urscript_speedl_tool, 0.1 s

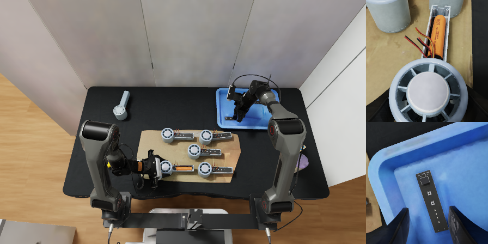R 260 951 538, -22 98 0, 31 7 95, 38. L -76 983 273, 79 60 12, 16 0 -99, 59. Camera 1013, 0 89 46, 100 0 0

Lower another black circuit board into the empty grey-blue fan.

speedl(in_tool([-0.017, -0.001, 0.015, 0.02, 0.02, -0.35]), a=5) # right
rq_move(157) # right
speedl(in_tool([0.000, 0.000, 0.000, 0.00, 0.00, 0.00]), a=5) # left
rq_move(211) # left
